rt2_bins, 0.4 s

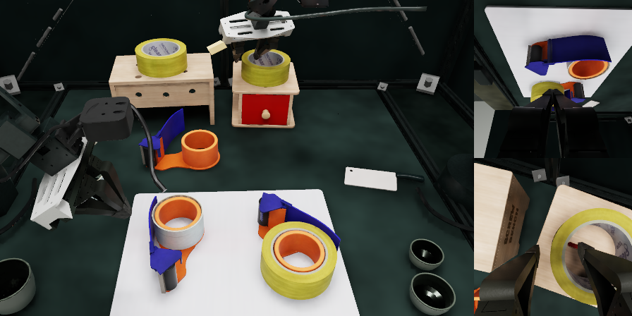R 293 -42 150, 48 19 -86, 35 -94 -2, 43. L -152 150 141, 4 -59 -81, 100 4 2, 0. Camera -502 23 510, 77 -5 -63, -5 -100 2

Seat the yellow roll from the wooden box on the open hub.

0 128 128 128 128 128 128 75 128 128 128 128 128 128 255
